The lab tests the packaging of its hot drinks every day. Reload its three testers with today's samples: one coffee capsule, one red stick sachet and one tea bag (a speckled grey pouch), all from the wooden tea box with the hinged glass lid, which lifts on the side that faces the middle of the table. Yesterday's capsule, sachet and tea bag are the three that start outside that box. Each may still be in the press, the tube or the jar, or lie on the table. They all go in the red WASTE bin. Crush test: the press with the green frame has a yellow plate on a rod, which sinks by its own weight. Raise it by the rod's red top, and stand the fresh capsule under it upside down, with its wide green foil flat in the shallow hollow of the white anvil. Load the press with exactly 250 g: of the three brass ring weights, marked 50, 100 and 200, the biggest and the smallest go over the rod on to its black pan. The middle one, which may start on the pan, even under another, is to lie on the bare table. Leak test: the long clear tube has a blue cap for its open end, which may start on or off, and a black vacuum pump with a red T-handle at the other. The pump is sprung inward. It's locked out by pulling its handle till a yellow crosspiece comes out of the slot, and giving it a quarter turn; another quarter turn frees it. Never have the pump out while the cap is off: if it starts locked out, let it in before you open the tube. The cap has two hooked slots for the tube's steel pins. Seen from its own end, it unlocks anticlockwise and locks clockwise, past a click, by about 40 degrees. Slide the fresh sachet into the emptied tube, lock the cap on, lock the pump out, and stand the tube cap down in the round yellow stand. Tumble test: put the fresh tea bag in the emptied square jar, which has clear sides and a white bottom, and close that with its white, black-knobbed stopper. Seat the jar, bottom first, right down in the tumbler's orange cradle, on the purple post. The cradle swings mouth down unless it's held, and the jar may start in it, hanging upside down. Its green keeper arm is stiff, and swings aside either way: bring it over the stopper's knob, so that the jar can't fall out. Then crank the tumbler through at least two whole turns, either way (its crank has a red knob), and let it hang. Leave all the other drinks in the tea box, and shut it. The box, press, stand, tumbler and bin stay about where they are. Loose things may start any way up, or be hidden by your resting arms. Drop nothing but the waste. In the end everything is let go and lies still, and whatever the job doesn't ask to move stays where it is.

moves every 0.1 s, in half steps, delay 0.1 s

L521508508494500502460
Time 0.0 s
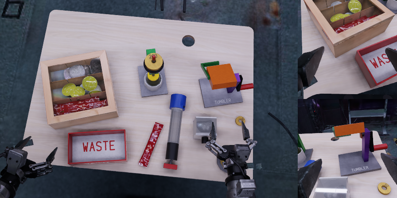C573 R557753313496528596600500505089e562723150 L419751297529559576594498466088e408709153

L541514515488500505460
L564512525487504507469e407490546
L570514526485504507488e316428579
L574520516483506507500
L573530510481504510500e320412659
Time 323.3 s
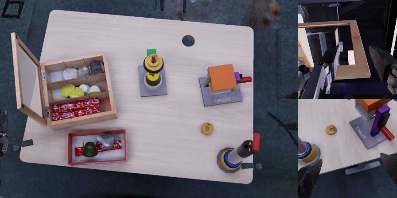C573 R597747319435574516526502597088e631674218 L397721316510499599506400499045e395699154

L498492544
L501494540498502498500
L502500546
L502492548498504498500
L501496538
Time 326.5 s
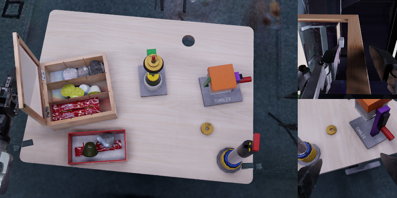C573 R597747319435574516526502597088e631674218 L406718342516504599502400503045e382711177

L504500500502500500460
L500502500500500500466
L500500500500500500477
L500500500500500500477
L500500500500500500477
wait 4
L516500503499500508490
L531498506497500516490
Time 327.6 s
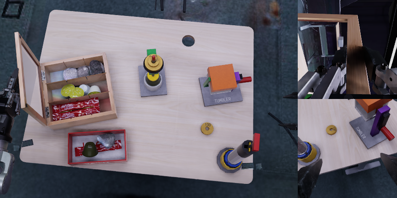C573 R597747319435574516526502597088e631674218 L407718342516503599503400503024e382712178

L545500508496500522490
L553502510494500527490
L555504510494500527490
L555508510496502526490
L555512510496502526490
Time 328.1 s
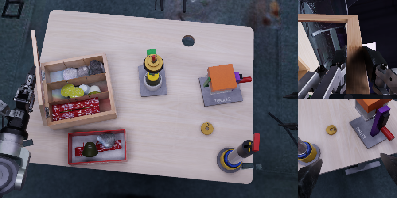C573 R597747319435574516526502597088e631674218 L418720344514511598526404508024e377711184

L557514509494502527490
L555518510494500527490
L555520510496500526490e498520548
L553522510496502524490e504526548
L553526510494502525490
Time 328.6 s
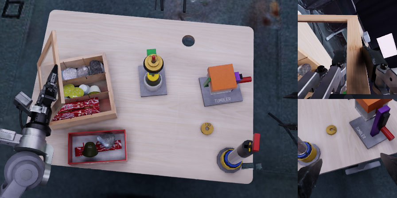C573 R597747319435574516526502597088e631674218 L431724347510519598549414512024e374713196

L551528510494502527490
L551530508494502527490
L549534508496502526490
L547536508496500524490
L545538508494500525490
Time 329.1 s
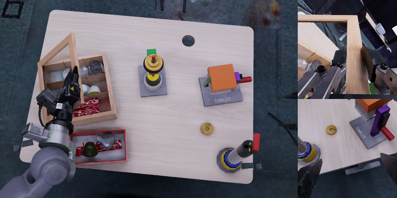C573 R597747319435574516526502597088e631674218 L442732349504526597569430516024e377720209

L543540509494502527490
L541542509494502527490
L539544509494502527490e542536527
L535546507496502526490e544534521
L533546507496500526490
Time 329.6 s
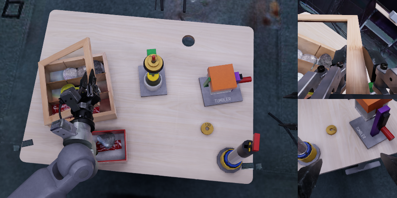C573 R597747319435574516526502597088e631674218 L452743351497531595585450519024e386729217

L531550506494500527490
L527550506494500527490
L525552506494502527490
L522554504494502527490
L518550505496500524490
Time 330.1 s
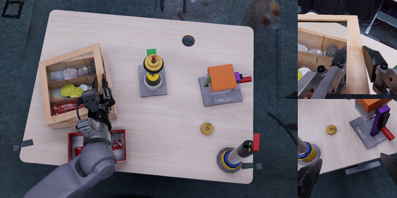C573 R597747319435574516526502597088e631674218 L458756352489534594594474521024e395735223

L514544503496500522490e531516508
L510536503495500516490e526514504
L508528501497502512490
L506524502499502510490
L506522502499500510490
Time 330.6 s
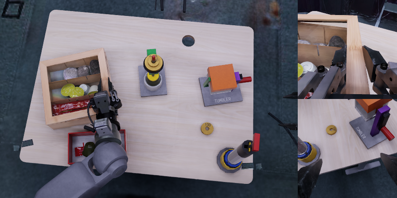C573 R597747319435574516526502597088e631674218 L460765353483534593597490521024e400738226

L506518502497500508490
L504510500
L504506500500500504490
L504510500500500504490
L504512500498500506490
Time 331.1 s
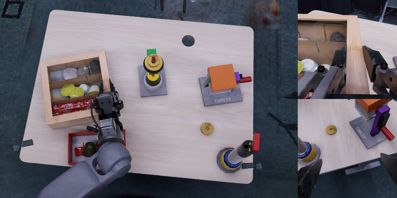C573 R597747319435574516526502597088e631674218 L460768353481534592598497521024e402738227

L504512500498502506490
L504508500
L504504500500500502519
L504502500500500500519
L502500500500500500516
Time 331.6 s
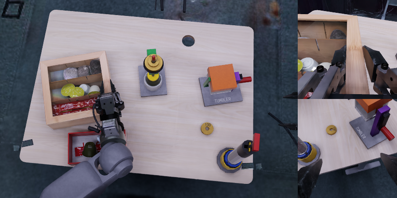C573 R597747319435574516526502597088e631674218 L461770353480534592598500521030e403739227

L500500500500500500506
hold
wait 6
L500476500
L500452500
L492440495500508500540
